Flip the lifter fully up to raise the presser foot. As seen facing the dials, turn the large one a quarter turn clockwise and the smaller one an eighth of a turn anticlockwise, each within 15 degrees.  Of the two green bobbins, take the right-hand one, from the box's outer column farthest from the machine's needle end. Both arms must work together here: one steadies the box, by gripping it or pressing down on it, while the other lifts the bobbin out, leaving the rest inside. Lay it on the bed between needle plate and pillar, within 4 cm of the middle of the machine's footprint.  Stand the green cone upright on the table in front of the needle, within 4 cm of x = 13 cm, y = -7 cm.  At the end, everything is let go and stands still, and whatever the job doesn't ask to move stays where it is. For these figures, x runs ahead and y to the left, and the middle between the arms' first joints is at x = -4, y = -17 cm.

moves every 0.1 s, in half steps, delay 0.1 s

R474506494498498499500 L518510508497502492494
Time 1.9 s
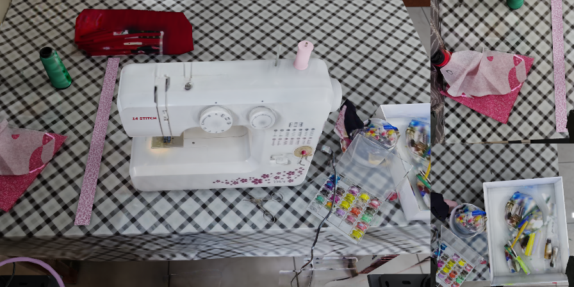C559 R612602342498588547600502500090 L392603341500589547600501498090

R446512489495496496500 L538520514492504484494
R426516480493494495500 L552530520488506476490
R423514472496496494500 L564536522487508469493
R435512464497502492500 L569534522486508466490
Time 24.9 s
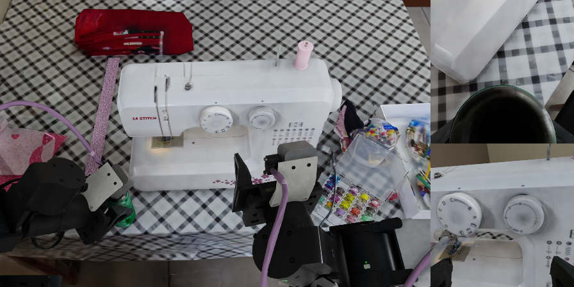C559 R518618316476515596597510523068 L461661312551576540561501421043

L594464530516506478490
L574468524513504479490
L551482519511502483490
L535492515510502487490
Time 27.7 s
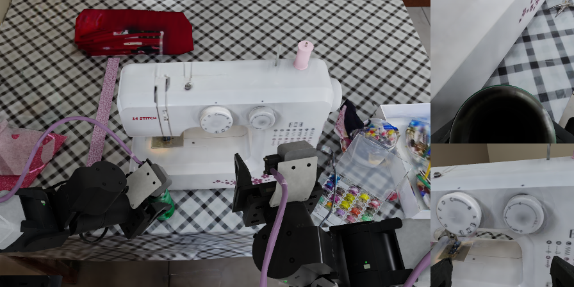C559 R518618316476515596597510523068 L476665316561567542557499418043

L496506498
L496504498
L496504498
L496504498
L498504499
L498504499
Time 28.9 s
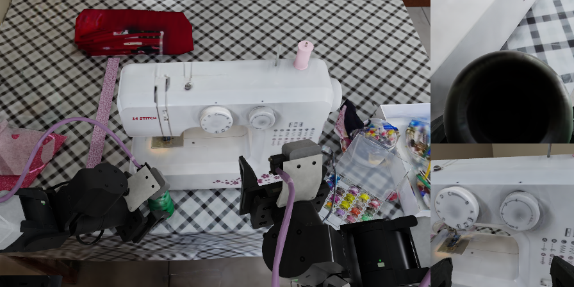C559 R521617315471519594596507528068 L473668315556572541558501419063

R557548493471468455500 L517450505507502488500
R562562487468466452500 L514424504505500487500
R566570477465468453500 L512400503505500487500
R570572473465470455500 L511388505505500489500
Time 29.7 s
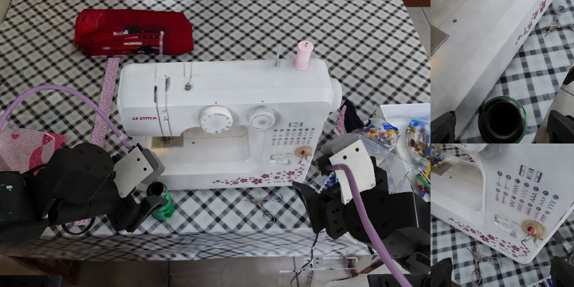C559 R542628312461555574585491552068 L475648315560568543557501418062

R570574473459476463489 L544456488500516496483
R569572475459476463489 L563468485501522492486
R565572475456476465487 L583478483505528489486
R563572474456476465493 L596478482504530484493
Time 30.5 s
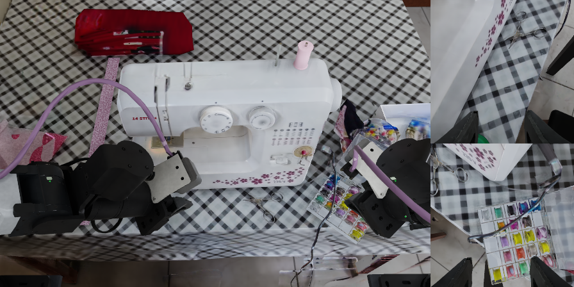C559 R565646310477588542576489565038 L490649310564570530541501409029

R552568485450470470484 L617466494507524473486
R551562487451472473488 L614470496507522473493
R550556490452472474488 L610474496506518474500
R550554495454472475493 L609476498506514474500
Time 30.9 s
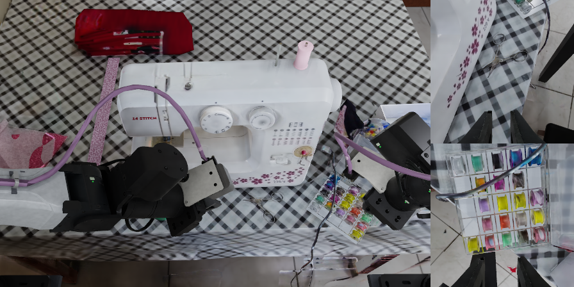C559 R575658310493598517570493571021 L504652309570568524532501405012

R529530497469478487500 L610478500506510474500
R509508499484482498500 L610484502506508474500
R493490501494488504500 L608488506506504476500
R490488502496492505500 L606490510506502476500
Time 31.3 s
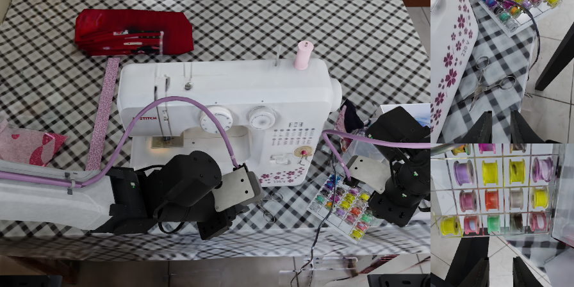C559 R581664310502600501564497577016 L517656309573565522528501404012

R491490501496496505500 L606490511506500476500
R494492500494496504500 L603492513505498478500
R494494498495498502500 L601494512503496477488
R497496497 L601494512502496479488
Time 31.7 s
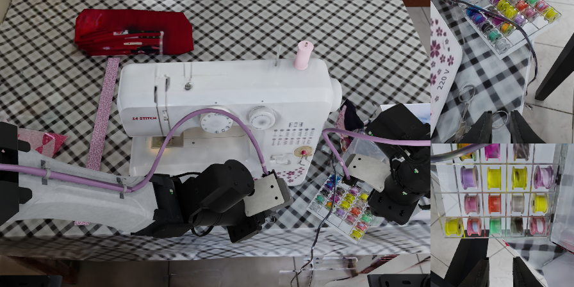C559 R580663310501600501561499579016 L532662309575562522526502404002

R500500496 L573486511501496481500
R502500496 L567484511501496481500
L563484511501496481500
L570486509501496481500
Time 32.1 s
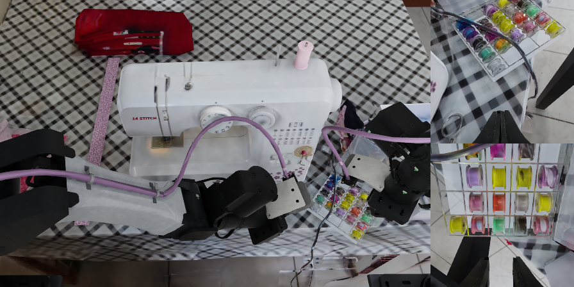C559 R580663310501600499561500579016 L541665310577560523527502404000

L556486506501498483500
L548486505500498485500
L545482506500498485500
L546480508500498485500
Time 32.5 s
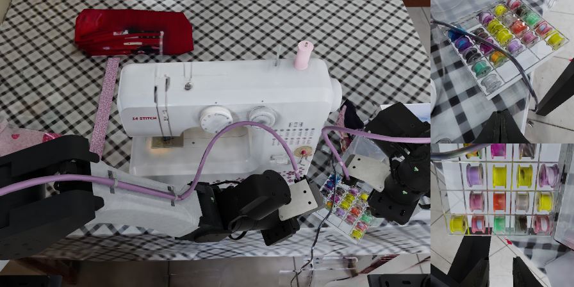C559 R580663310501600499561500579016 L546667310577559524528502404000

L543482505500498485500
L540484503499498487500
L537486505499498487500
L537486505499498487500
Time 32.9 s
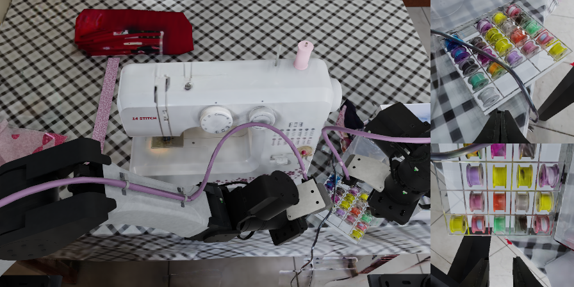C559 R580663310501600499561500579016 L549668311578558524528502404000

L535486504499498487500
L531482504501498487500
L527480503500498489500
L523476503498498488500
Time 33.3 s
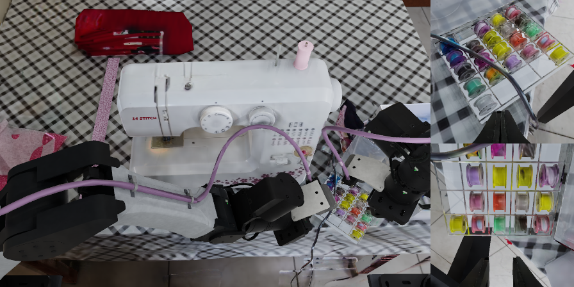C559 R580663310501600499561500579016 L551669311578557524528502404000

L522478505498500488500
L518482503498500488500
L518482503500500489500
L518482503499500491500
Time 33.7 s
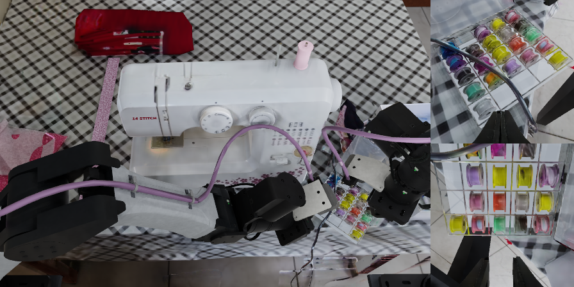C559 R580663310501600499561500579016 L552668311579557525529502404000

L514484504499500491500
L510488502499500493500
L502496501
hold
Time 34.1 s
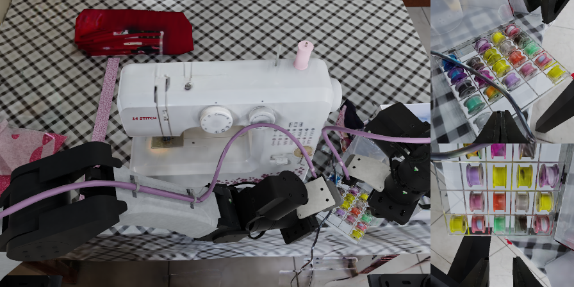C559 R580663310501600499561500579016 L554666311581553525529501404000

L498504499
L498506499
L496506498
L496506498
L497504501
L496504500
L496504500
L498504499
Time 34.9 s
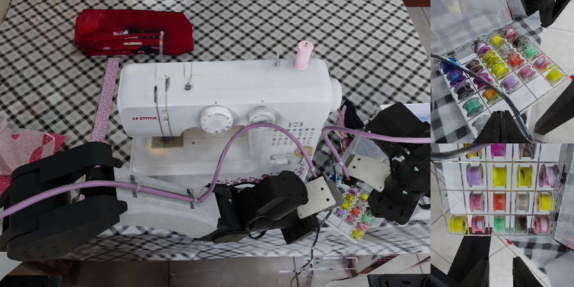C559 R580663310501600499561500579016 L554666311581553525529500404000

L496504498
L498504499
L497506501
L497504501
L498504499
L496504498
R498512499 L510506502501504503500
R498524499 L524506506501506503500
R499524497 L526504504501506503500
R501532492498502499500 L523502503
R502532490 L514500504
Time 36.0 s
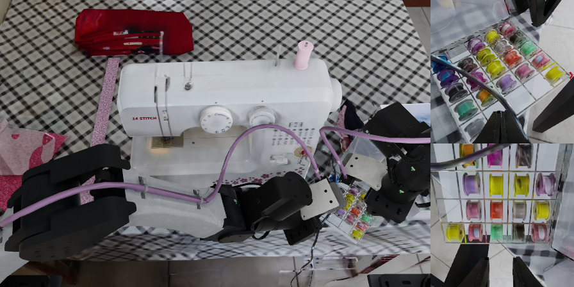C559 R579664311500600501561500579016 L556669311581554523528499404000

R503534488 L511502505
R502526490 L511500505
R502524490 L511490505504504495500
R503526488496502498500 L513482505504504495500
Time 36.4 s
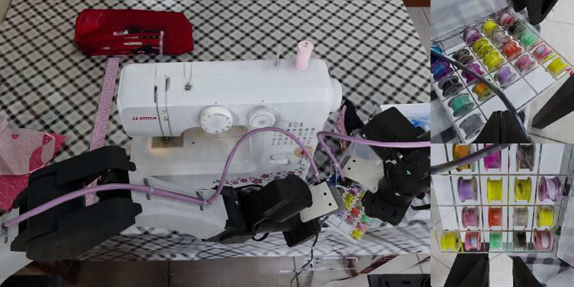C559 R579667311500600501562500578016 L556672311580556522527499404000

R504530486 L515478506505502493500
R502530484 L514478508505502493500
R504524486 L514478508505502493500
R504518486 L512480507505502493500
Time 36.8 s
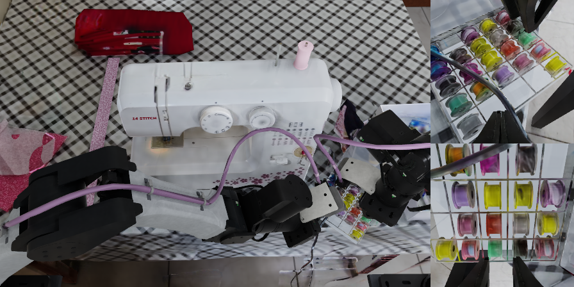C559 R579670311500600501563500578016 L556672310580556521526499403000

R504514486 L510482506504500495500
R504512484 L505490504
R505512483 L501496503
R504510484
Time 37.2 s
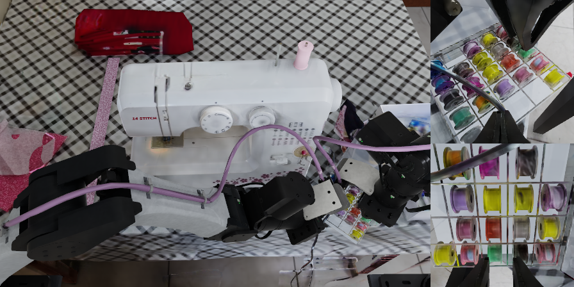C559 R579671311500600501563500578016 L558669311582553522525500403000

R502506490
R502502496
hold
hold
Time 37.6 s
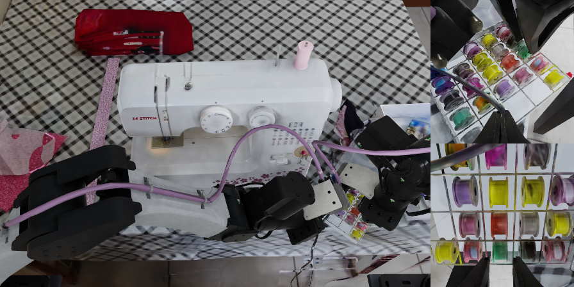C559 R579672310501600499563500578016 L558669311582553522525500403000

hold
R501502498 L499510502
L498518504
R499502497 L498528504
R498502499 L496532505
L497526503
R498504499 L497520503
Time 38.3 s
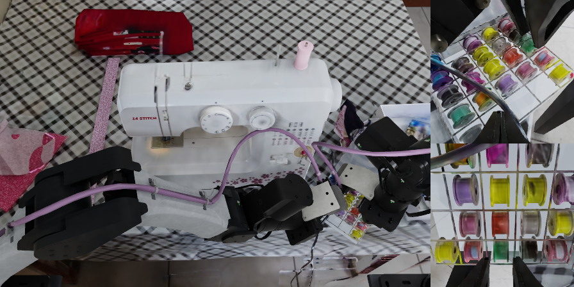C559 R579672309501600499563500578016 L558672312582553522526500403000

R498506499 L497518501
R498508499 L497522501
R498508499 L496522500
R497510501 L496518500
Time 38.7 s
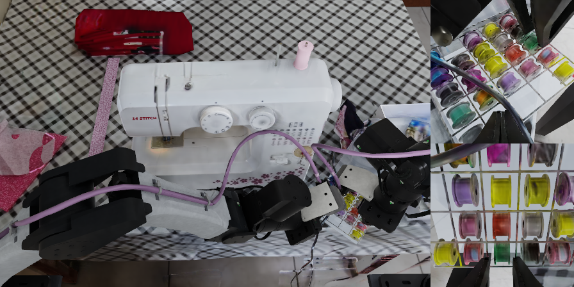C559 R579673309501600499563500578016 L558674312582552522526500403000

R497510501 L494514500
R499512502 L494514500
R499508502 L494514500
R498504504 L494514500
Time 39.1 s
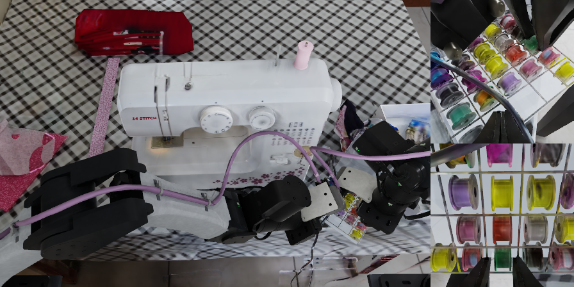C559 R580675309501600499563501578016 L558674312582552522526500403000

R498504504 L494514500
R498504504 L494514500
R498504504 L494514498
R499504502 L494514498
L492514499
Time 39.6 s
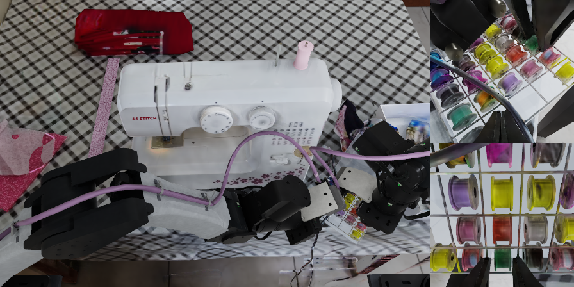C559 R580675309501600499563501578016 L558674312583552523526500403000

L493514497
L492514499
L492514499
L494514500
L494512498
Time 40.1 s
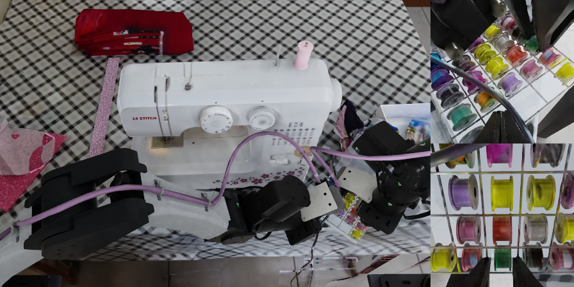C559 R580675309501600499563501578016 L558674312583551523526500403000

L494512498
L494512500
L494512498
L494512498
L494512498
L494512498
L494512498
L494512498
L494512498
L494512500
L494510500
L496508498
L496508498
R500504500502502501491 L496508498
R500504500500500500491 L496508498
L496508498
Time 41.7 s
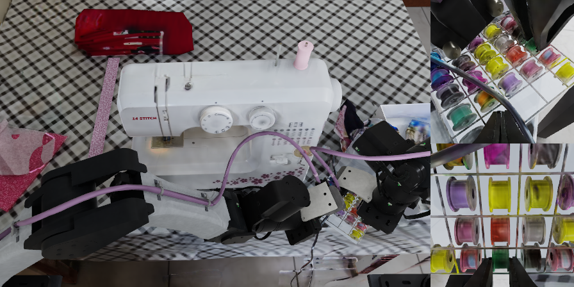C559 R580675309501600499563500578010 L558674312583551522526500403000

L496508498
R499504497 L496508498
L496508498
R499504497 L496508498
L496508498
R499492497 L496506498
R499482497 L496506498
R498468499 L496508500
R498454499 L496508498
R497432501 L496508498
R498418499 L496508498
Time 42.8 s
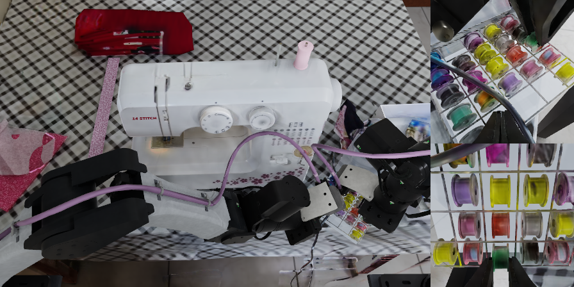C559 R579672309501600499563500578010 L558674312583551522526500403000

R499436497 L496508498
R503458493 L496508498
R505480487 L496508498
R504484491 L496506498
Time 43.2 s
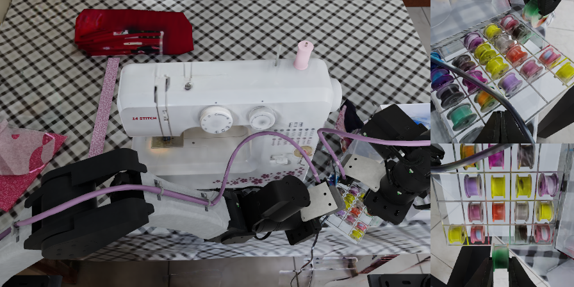C559 R579664310500600500563500578010 L558674312583551522526500403000

R499484497 L496508498
R497484501 L496508500
R497486503 L496506498
R497490503 L496508498
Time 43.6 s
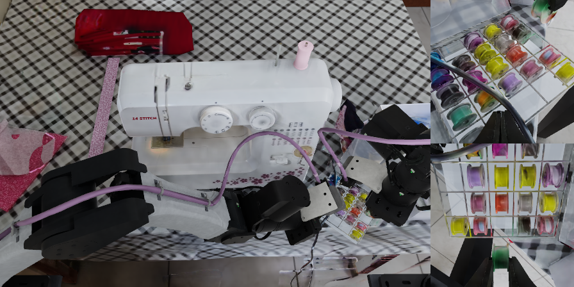C559 R580664309501600498563500578010 L558674312583551522526500403000

R497496501 L496508498
L496506498
L496508498
L496506498
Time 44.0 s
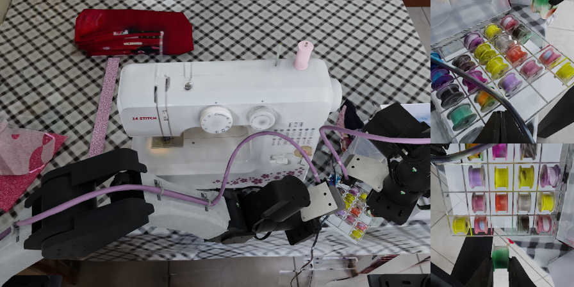C559 R579663309501600499563500578010 L558674312583551522526500403000

R499492502 L502484501500500496500
R500482500 L508462501502500490500
R500476500 L514440504504500484500
R501474498 L519418506504500480500
R497478497502496501500 L516398504506500476500
R493482495504494502500 L511380505506500474500
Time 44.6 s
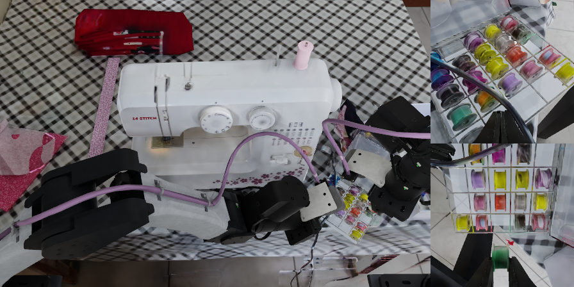C559 R579658310500600500562500578010 L558674312583551522526500403000

R489486495509488504500 L488374504505500478500
R486488498513484505500 L471368501504500480500
R482492501515482506500 L459360500505500478500
R488498502512486503500 L493346506509502469500
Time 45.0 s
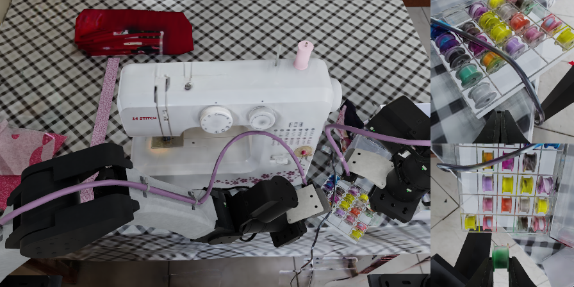C559 R576656309497600505558498581010 L548676311577560521526500404000

R494504504506490500500 L531332509511502457500
R500510504503494499500 L558332511514502452500
R505510504 L559344509513502453500
R505510504 L557348509513502453500
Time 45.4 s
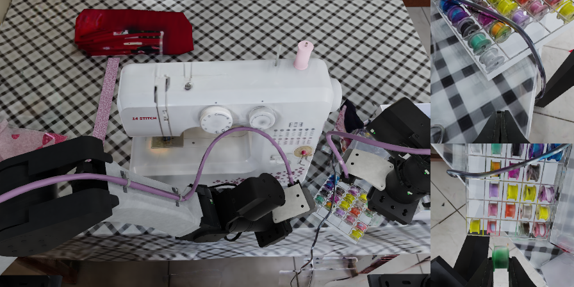C559 R575655309495600508555497583010 L542675311575563521527500404000

R505510504 L557346509513502453500
R506510502 L556352510512502455500
R497506501506492500500 L526360506510502461500
R487502501512486503500 L488382502507502473500
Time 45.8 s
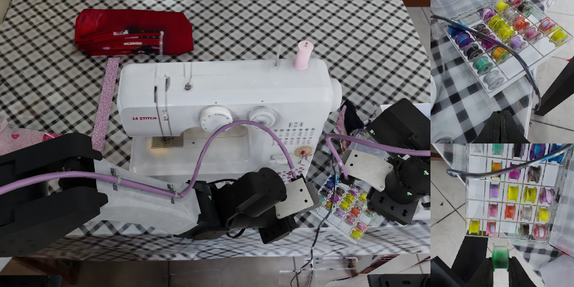C559 R575655309495600508553496585010 L545666311579557522526500404000

R480496502517482507500 L452414495504502486500
R474490506520478508500 L429450494501500498500
R473488508520478508500 L422472496498500506500
R473490508521478507500 L417484496498500510500
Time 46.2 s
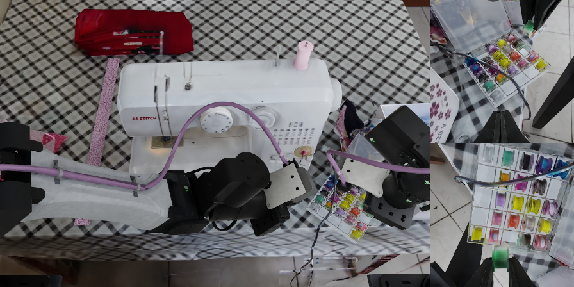C559 R571655309489598514544492589010 L536650310583551522526500403000

R472490510523478507500 L416486493497500512500
R470490509523480507500 L416484493498500510500
R467488512525480508500 L416484493497498512500
R462488514526480506500 L416488493497498512500
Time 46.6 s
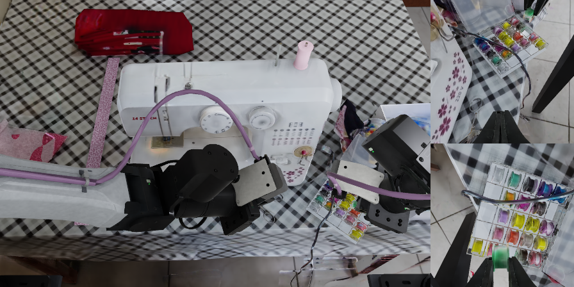C559 R567654309484597521534486593010 L525646309580556521526500403000

R461488516527482507500 L414492494495496513500
R456486518530482506500 L411496495495496513500
R453484519530484506500 L410500497494494515500
R445484523533486503500 L412502498494492515500
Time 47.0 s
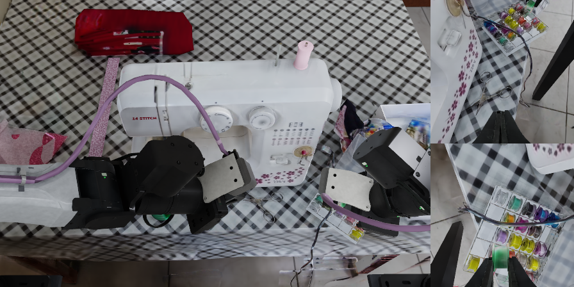C559 R562654309479594529523476594010 L511641308577560522528500404000

R439484527536488502500 L412504498494490515500
R429486529539490499500 L409508499493488517500
R421484534544494499500 L408510503493486517500
R410478539546498499500 L406512507493482517500
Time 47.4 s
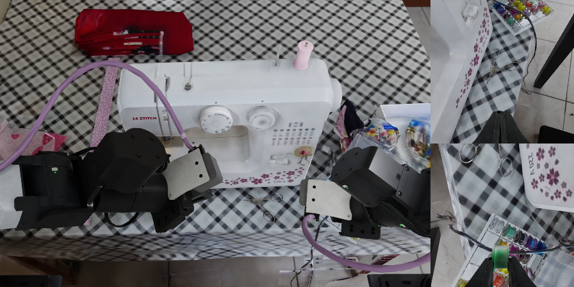C559 R552654310478589540508460592010 L496637307572565524532499405000

R402468544549500503500 L406514508492480518500
R394458547553502509500 L404516508492478518500
R392454546554502510500 L403516509492476518500
R395458545553502509500 L401518509492474518500
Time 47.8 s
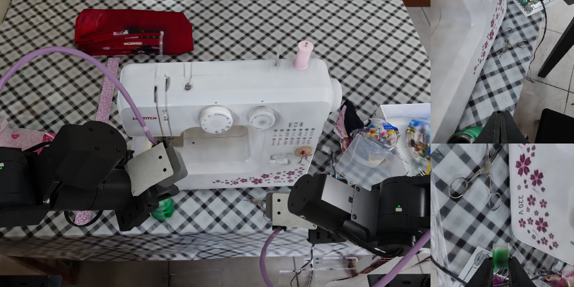C559 R540655312480582554499445584010 L484634307568569527537500407000

R395456543552500506500 L402518511490474520500
R398458547552498506500 L402520511490474520500
R401458545550498505500 L402520511490474520500
R409462551546498504500 L430524506491482516500
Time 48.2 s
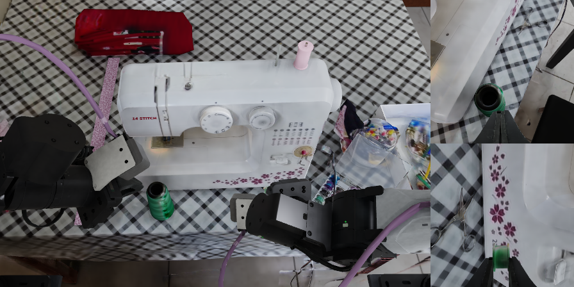C559 R526654317480570569494429570010 L469632309561573532547500412000

R414462555543498505500 L460526503493488512500
R422466563539500505500 L484528502494494510500
R430468570535502504500 L494526504496494509500
R441472579528504505500 L499522508498494506500
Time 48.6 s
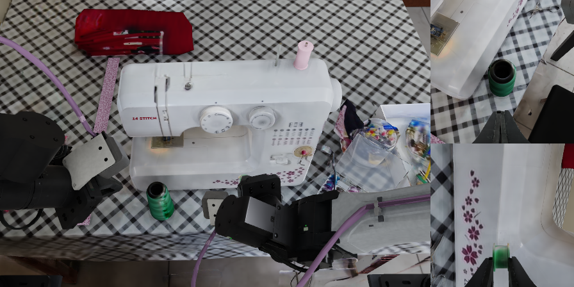C559 R515655323479559578488419558010 L463633308556576533551500414000

R454474580524506506500 L501520509498494504500
R462476571519506506500 L501514507
R465478557517504505500 L503504508
R470480546515504506500 L506496507
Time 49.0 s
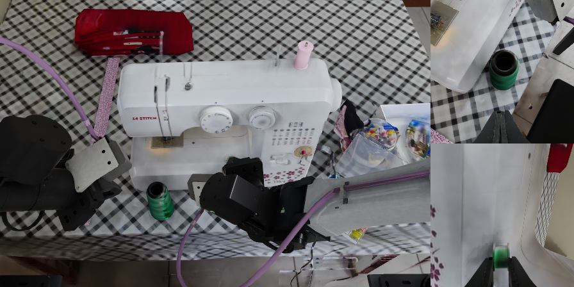C559 R510655333481553583486415551010 L462636308553579532552500415000

R474482541512504507500 L507496505
R478482536512506507500 L503498503
R480484533510506506500
R481484529510506506500
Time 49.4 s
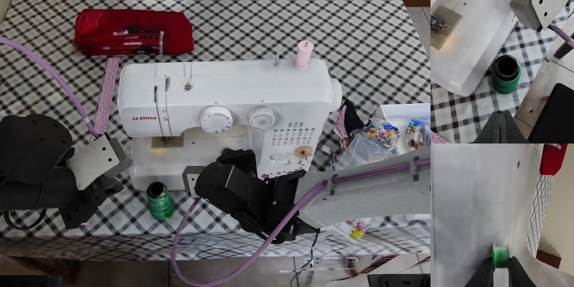C559 R507655338481550584485414548010 L462635309554577534553500415000

R485490526508506508500
R489496521508506508500
R490498518506506507500
R492498514506504507500
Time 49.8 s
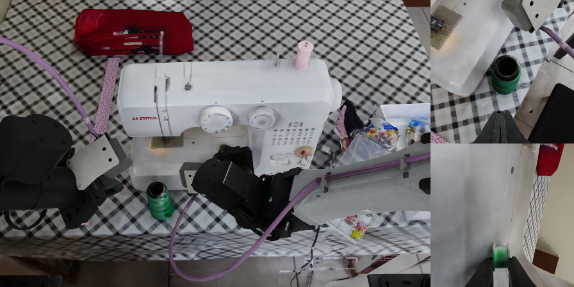C559 R506655339481549585486413547010 L462635309554577534553500415000

R493498512504504506500
R495498511504504506500
R495498511502504505500
R495498511502504505500
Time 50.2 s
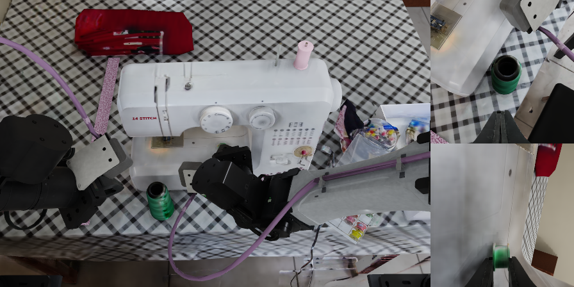C559 R506655340481548586487412546010 L462635309553577534553500415000

R496498509503504503500
R497498507
R498498504
hold
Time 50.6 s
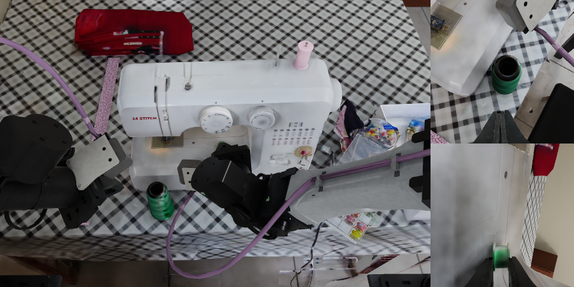C559 R505655341481547586488412545010 L462635309553577534553500415000

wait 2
R500496500500502500504
R500496500
R500494500499502502509
R503494499500500500507
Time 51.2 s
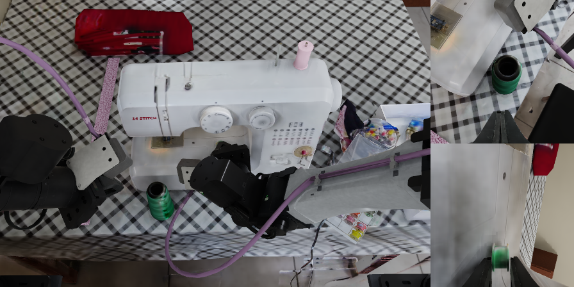C559 R505655341481547586489412545015 L462635309553577534553500415000

R505490487
R506486474
R512482460502500501506
R516474446501500503506
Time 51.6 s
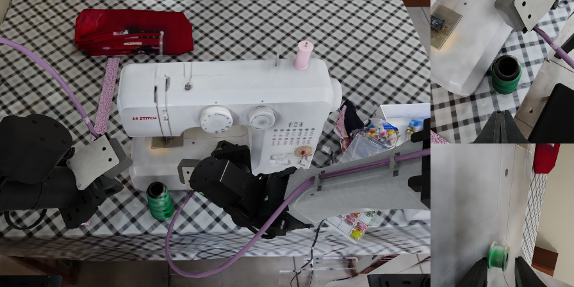C559 R506655340483547587489412545020 L462635309553577534553500415000

R522472436499498502510
R528472438499500502507
R532474448
R527480466
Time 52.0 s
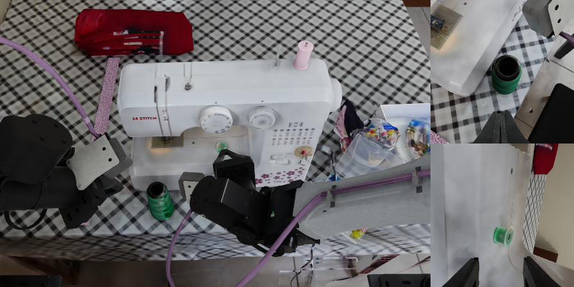C559 R507652332481547586489412546030 L462635309553577534553500415000

R526484470
R524484473
R523484471
R520482472
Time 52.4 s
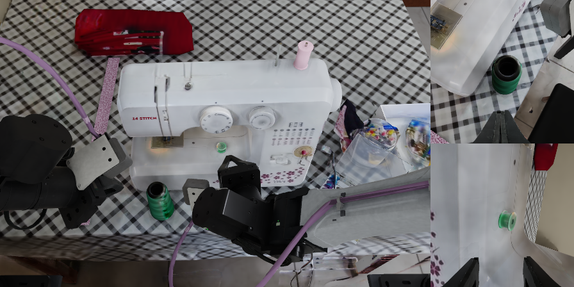C559 R509652328482547586489412546030 L462635309553577534553500415000

R520482474
R520482474
R520482474
R518484477
